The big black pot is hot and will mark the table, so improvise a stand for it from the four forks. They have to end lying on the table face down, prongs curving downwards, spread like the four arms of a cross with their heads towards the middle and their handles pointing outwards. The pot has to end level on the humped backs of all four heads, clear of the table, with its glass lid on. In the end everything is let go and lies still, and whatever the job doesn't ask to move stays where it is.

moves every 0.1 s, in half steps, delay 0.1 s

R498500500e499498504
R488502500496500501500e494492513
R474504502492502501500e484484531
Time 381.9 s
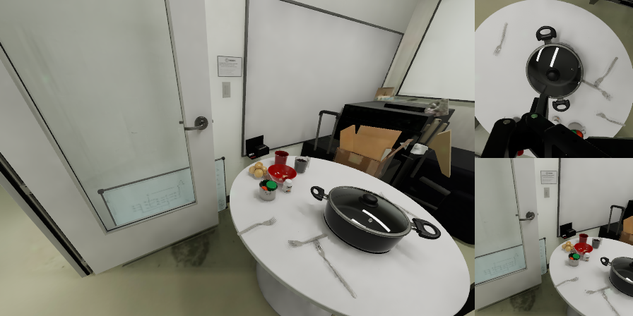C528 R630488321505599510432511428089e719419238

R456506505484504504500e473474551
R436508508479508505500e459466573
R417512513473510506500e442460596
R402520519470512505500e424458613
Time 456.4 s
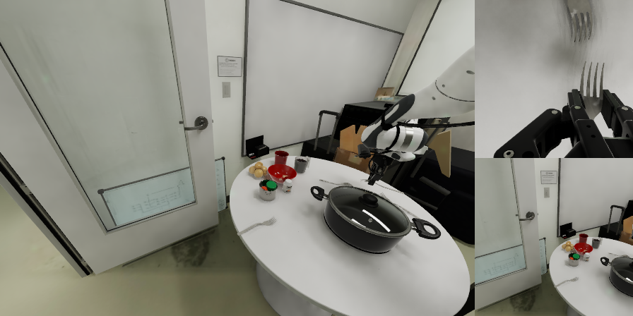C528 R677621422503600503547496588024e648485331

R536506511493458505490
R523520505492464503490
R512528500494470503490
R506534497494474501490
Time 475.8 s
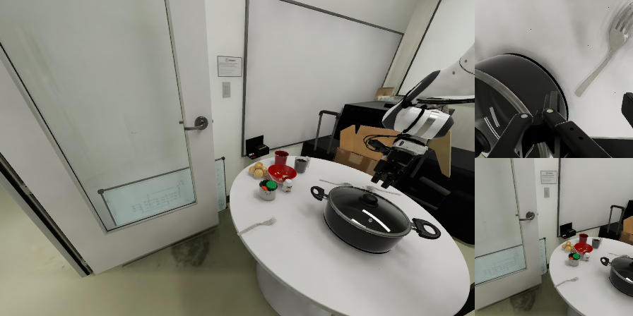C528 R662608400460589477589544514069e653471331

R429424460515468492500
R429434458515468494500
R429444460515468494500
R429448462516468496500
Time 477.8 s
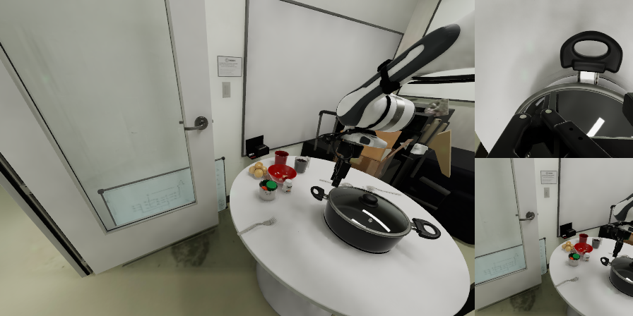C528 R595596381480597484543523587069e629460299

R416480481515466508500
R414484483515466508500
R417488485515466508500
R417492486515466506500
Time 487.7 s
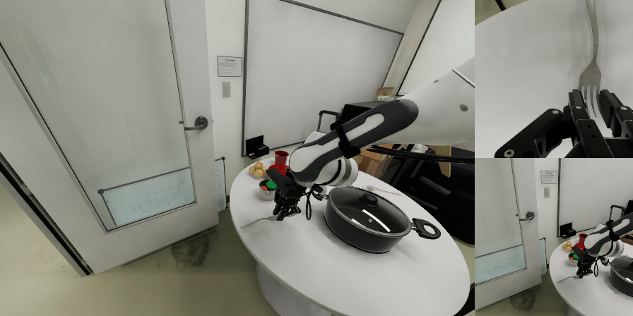C528 R544624362468594492473499596023e622489297

R563468409498514502490
R567470409498514502490
R569470410498514502490
R567472413498516502490
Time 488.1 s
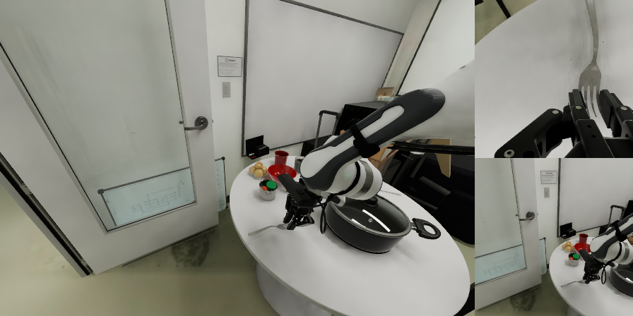C528 R553623351468594494482500598023e621479293

R568472415499516504490
R566474417501516504490
R564476417500514502490
R562478420500514502490
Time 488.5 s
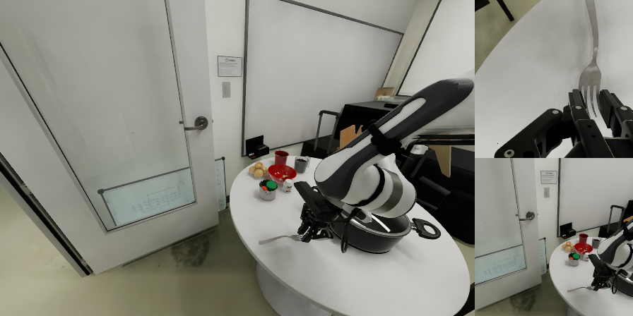C528 R562623339467594497492500600023e622472290

R561482422500514502490
R561488426500514502490
R556492433500514502490
R541490449500508502490
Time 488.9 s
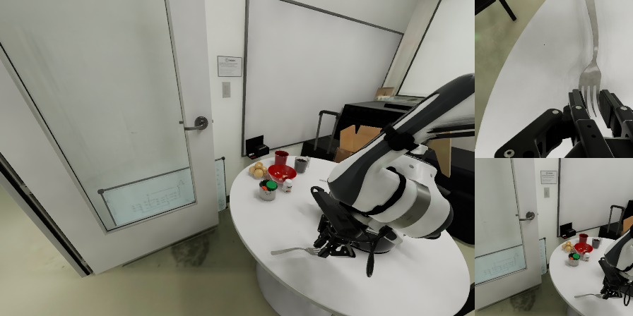C528 R571624328466594500502501600023e622468288

R528500461502506502490
R520506473
R515510479504504501490
R512514484
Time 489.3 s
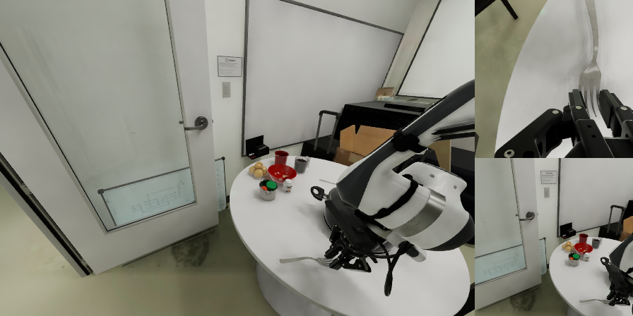C528 R576626323466594501506501600023e621467285

R506514489
R503518493
R497518496
R494520499
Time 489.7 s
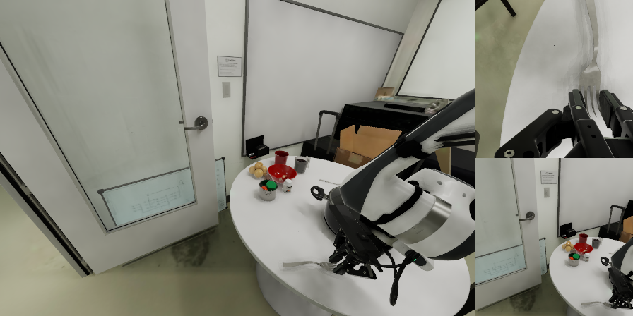C528 R578628321468595502507500600023e621469283

R490520502
R488522504
R486518504
R484514502
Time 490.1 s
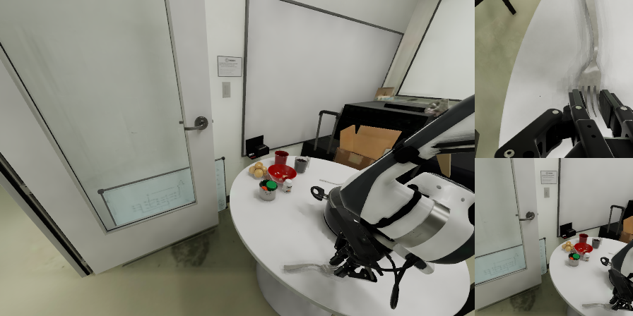C528 R579631321468595502507500600023e620470282

R484510502
R484506502
R484504502
R484502502
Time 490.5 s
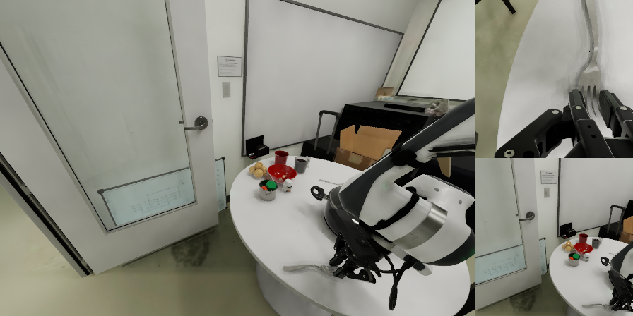C528 R578631321468595502507500600023e620471282

R488502502
R492502501
hold
hold
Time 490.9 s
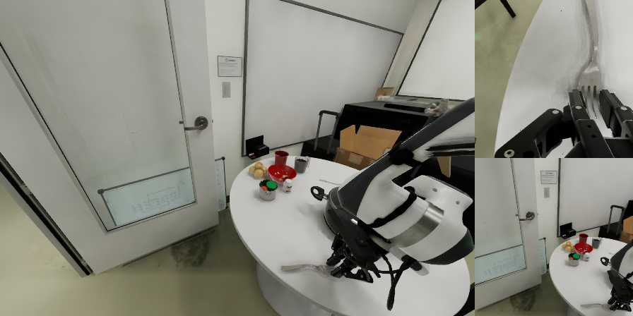C528 R576632321466594503506499600023e619472282

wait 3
R502504500
R502510500
R502512500500502500519
R500510500500500500519
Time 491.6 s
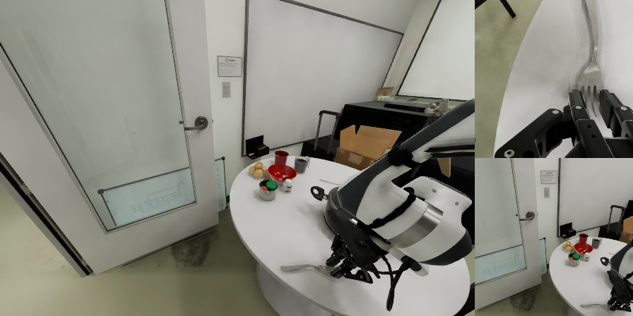C528 R577633321466594503506500600023e619473282

R500504500500500500519
R500498500500500500512
R500478500
R500460500
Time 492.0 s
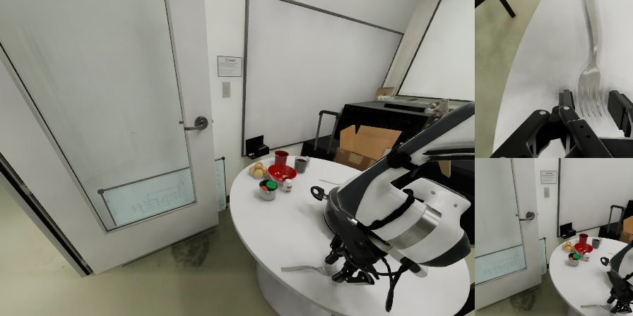C528 R577633321466594503506499600042e619473282

R498438500496500499500
R496416501493498495500
R500424502491500493528
R500436502489502492528
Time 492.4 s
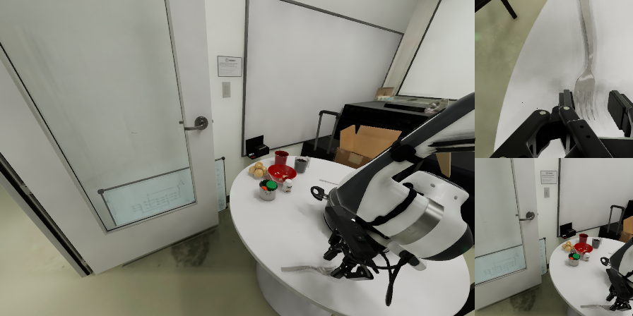C528 R575628322466594501504500600043e620470283

R502452502487502492525
R504466499486502490516
R502470500488502490507
R500472498488500490500
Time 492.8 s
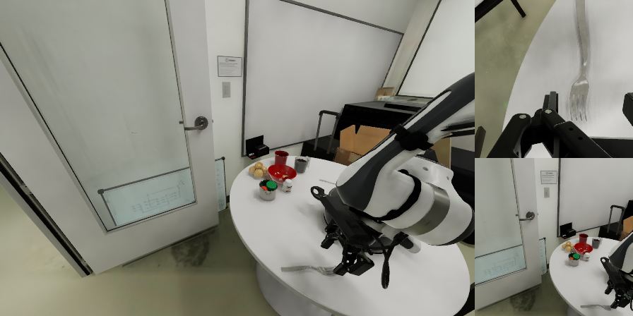C528 R573623324470595494502507600070e624465290

R497470496489500492500
R495470493487500492500
R488470500480500489500
R483468507475498484500
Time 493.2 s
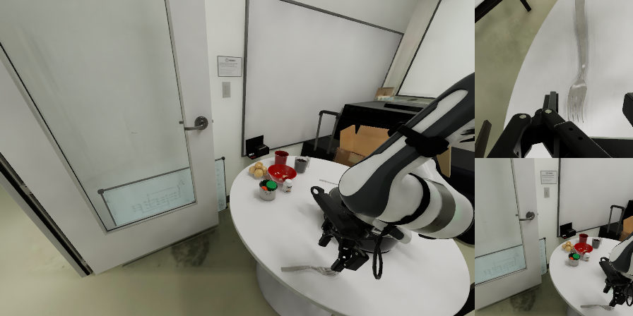C528 R571622325474596489501512599070e624464290

R476468514473496480500
R466470517472496478500
R463476520474496478500
R463486522476496477500
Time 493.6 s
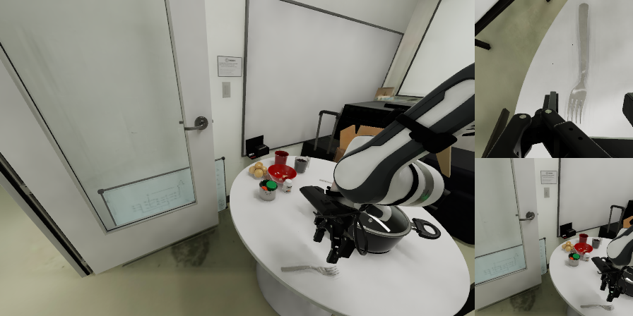C528 R567617327483595474498526596070e624464290

R472498518483496480500
R476508518485498482500
R480512515487498482500
R482510515487498484500
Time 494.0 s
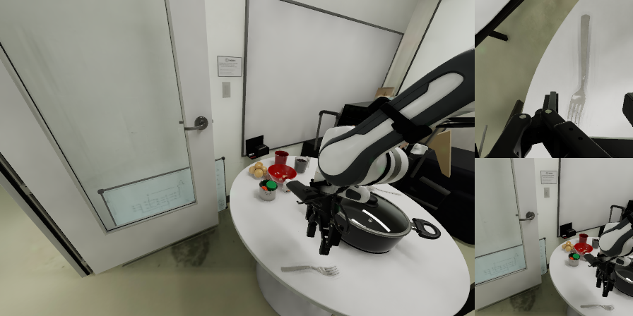C528 R563616329491593465497535594070e623468291

R486508516492500487500
R486506516492500487500
R488502516490500487500
R487500518490500487500
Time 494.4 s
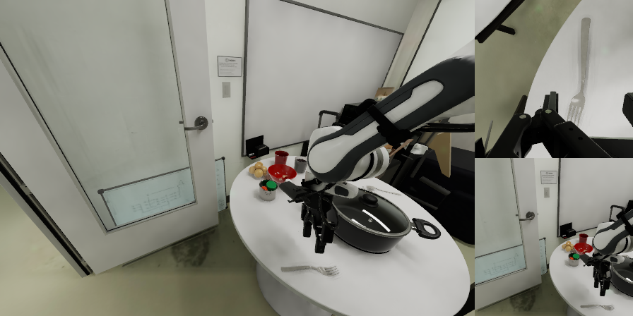C528 R561616330495592460497540592070e623472293

R485500521490500487500
R491502518494500489500
R494504515497502490500
R500506510499502492500
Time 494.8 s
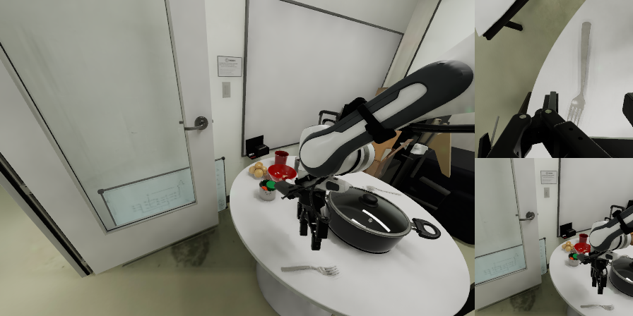C528 R559616331498590456497544590070e623476296

R501504508501502492500
R503502508501502492500
R503500508501502494500
R501498506
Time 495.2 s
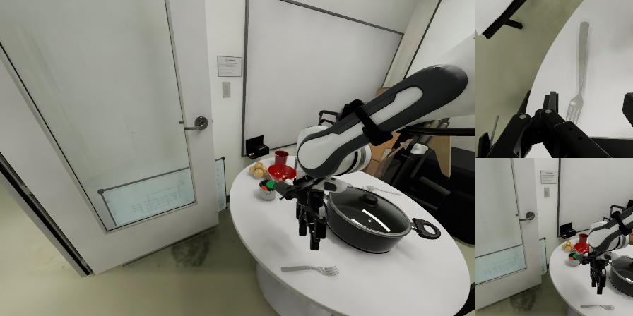C528 R559616331500590456498543590070e622477296

R501500504
hold
hold
hold
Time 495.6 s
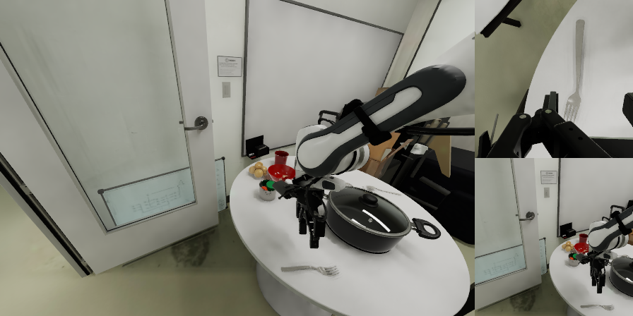C528 R559616333501590457499543590070e623478297

R497500496
R497500496
hold
hold
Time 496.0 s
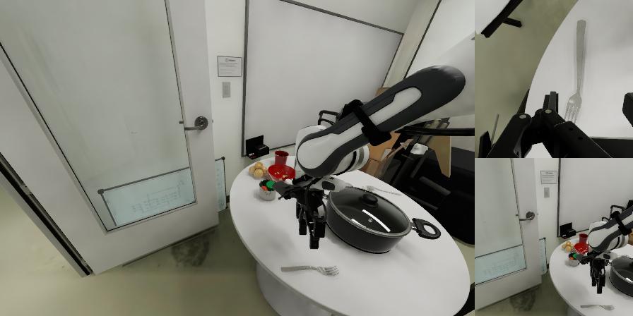C528 R559616332501590456499544590070e623478297

hold
hold
R501524492500500500460
R500550484500500500460
R500548486500500500460
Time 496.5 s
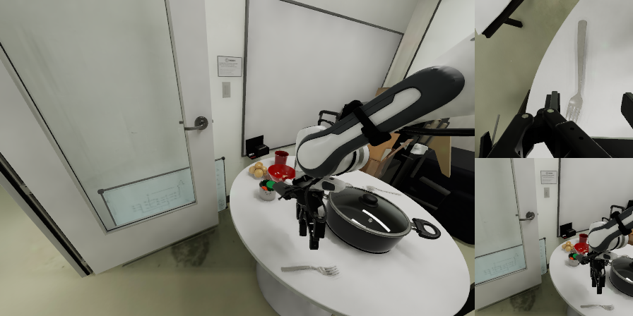C528 R559618331501589455499545589057e622479297

R498558486502500500465
R494558489504500501475
R490554489505502503485
R489544494505502503494
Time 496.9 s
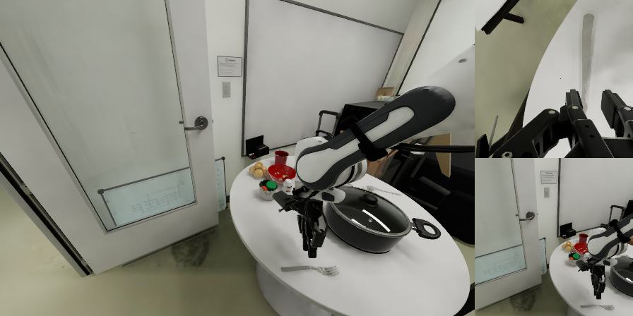C528 R560624328503589455499545589025e622483297

R489538494505502503500
R487532494505504503500
R487528494505504503500
R489524494505504505500
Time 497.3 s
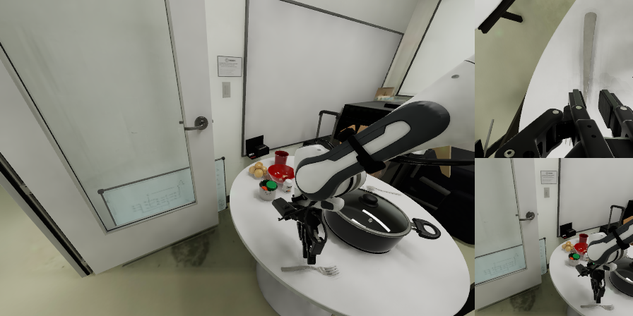C528 R560629325503589455499545589022e621487297

R489522494505504505500
R491522491505502503500
R491518493
R491516495505502503494
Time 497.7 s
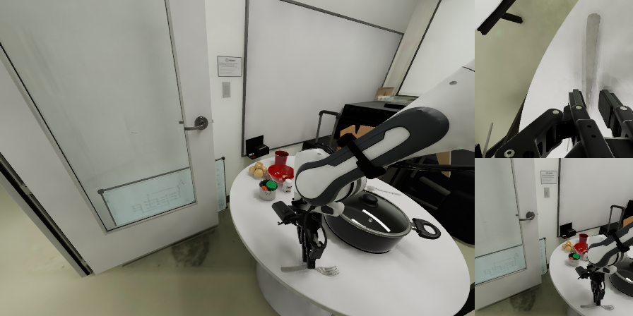C528 R560631324503589455499545589022e621488296

R491516495505502503494
R491514497505504503500
R492512499505504503500
R492512501505504503500
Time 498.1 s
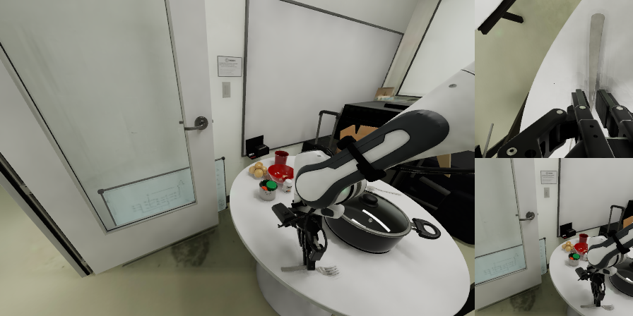C528 R560632323503589454499546589016e621489296

R492510503505502503500
R492510503505502503500
R494508501505502503500
R496506503
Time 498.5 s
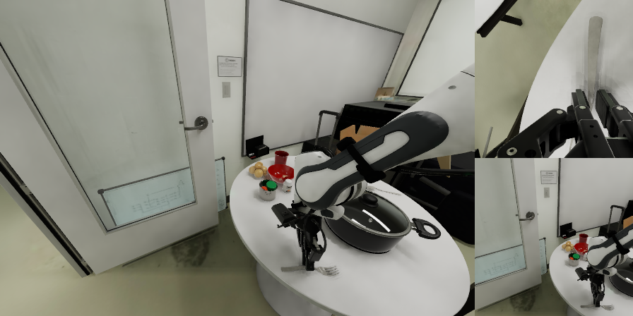C528 R559633323501589455499545589016e621489296

hold
R505500503
R507500503
R507500503
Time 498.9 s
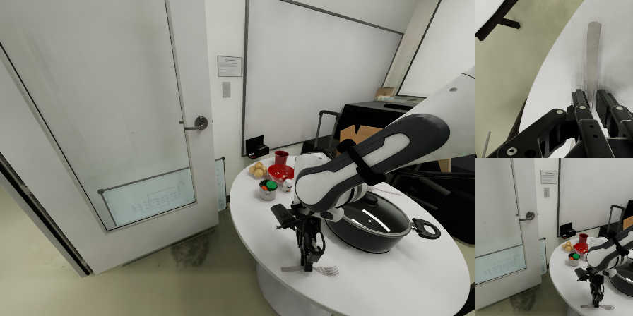C528 R558634323500590456500544590016e621489295

R506500501
R506500499
R504500499
R504500499
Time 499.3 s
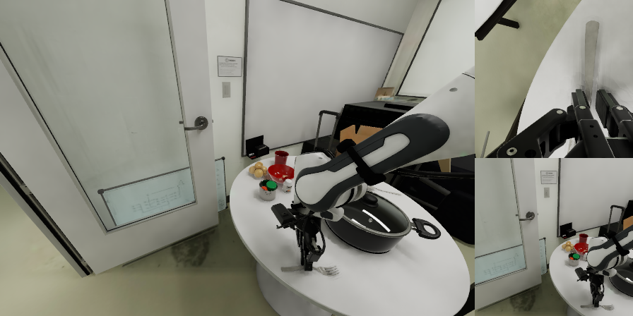C528 R559634323500590456499544590016e621489295

R504500499
R505500493
R504502487
R504504485500500500493
R505504481500500500493
R505504481500500500495
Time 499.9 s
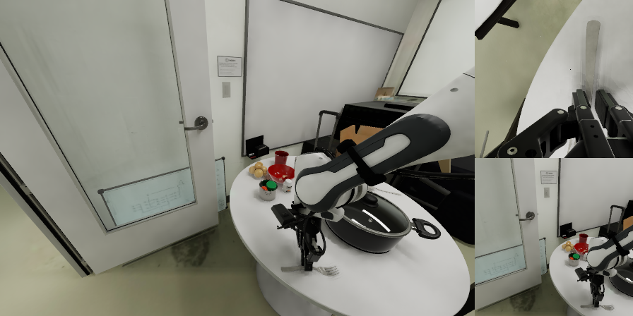C528 R559634323501590457499543590009e620489295

R501500482
R501500482498500500490
R502500484498500500490
R500500486498500500492
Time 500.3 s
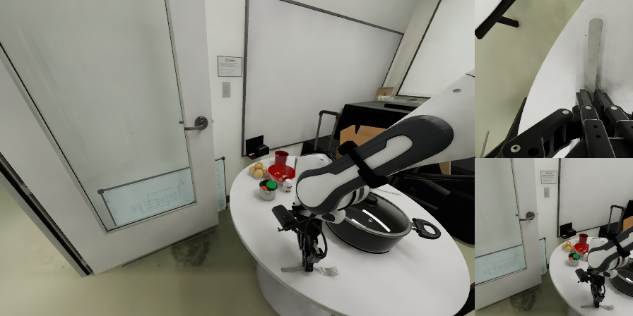C528 R559634322501590457499543590006e620489294

R500500488500500500494
R500488490500500500494
R500476490500500500494
R499448492502494500494
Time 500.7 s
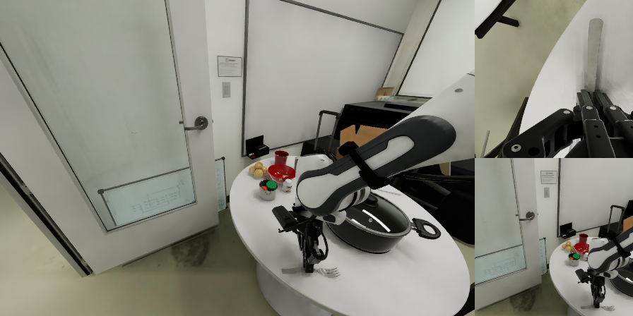C528 R559634321501590457498543590006e620488293

R497422496504488499494
R498400502508472501494
R503388504512460500494
R510386502514452500494
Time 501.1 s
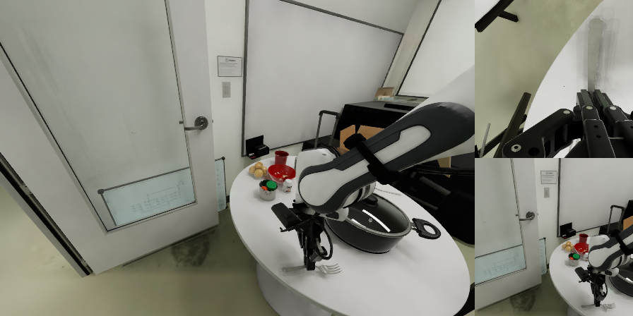C528 R558626321504592461488539591006e620481289

R516386500516450500494
R525390502516448500494
R531394507516448502494
R539400514517448503494
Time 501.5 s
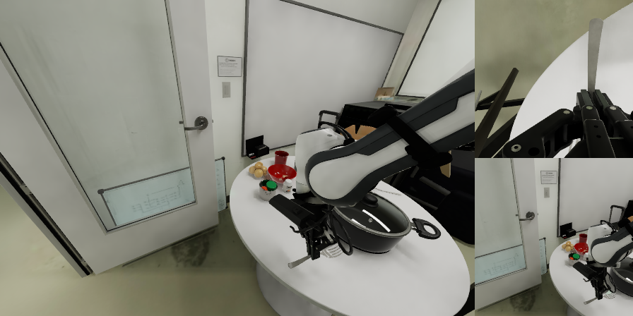C528 R559612321512595472464531588006e620470283

R545402519517448505494
R556410524515448508494
R563414525515448508494
R571422528513446508494
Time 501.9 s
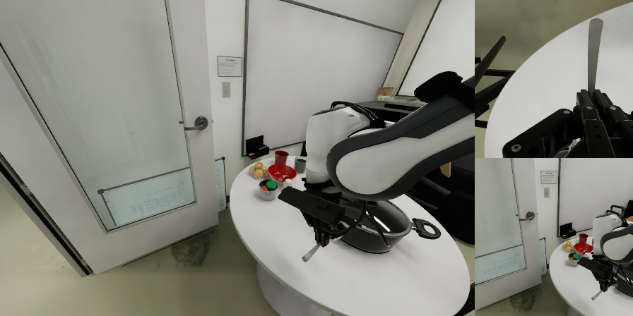C528 R565601325514598484441521578006e624458278

R575426527514446510494
R577434529512446512494
R579438528510448513494
R581444528510448513494
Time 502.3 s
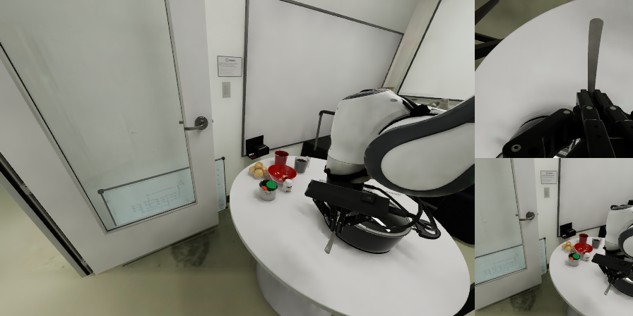C528 R575595330512599495421513560006e629448276

R580448530508446515494
R578452531509446517494
R576454531507446517494
R567458526503450518494
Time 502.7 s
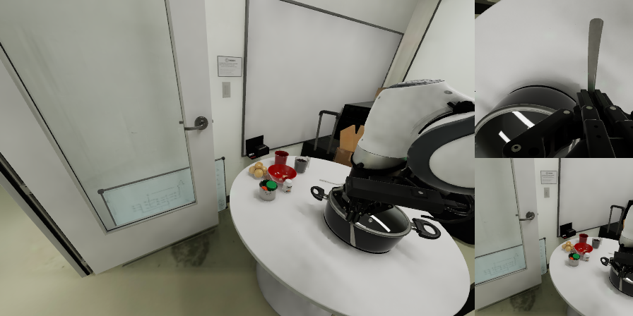C528 R588591336506600503407504537006e636439278

R558460523501452518494
R546464521500458516494
R538466521498464516494
R529468518498468516494
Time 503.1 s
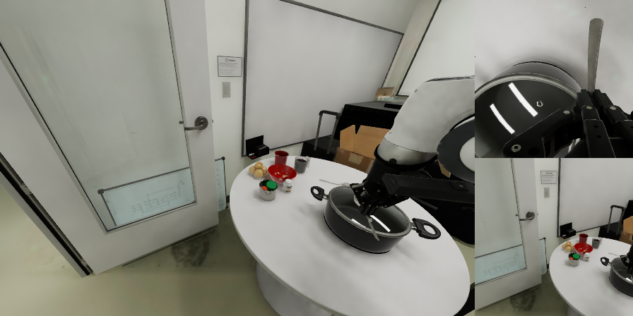C528 R599589339499600505401498515006e644434285

R523470517498470516494
R519472517500474514494
R517472518500476514494
R513474518500478512494
